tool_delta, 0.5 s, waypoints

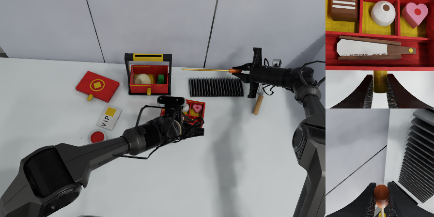R 256 732 572, -62 54 57, -3 71 -70, 14. L 52 744 355, 24 87 44, 97 -17 -18, 15. Camera 827, 0 87 50, 100 0 0

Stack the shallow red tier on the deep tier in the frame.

R500500500500500500486 L557375488499503497485
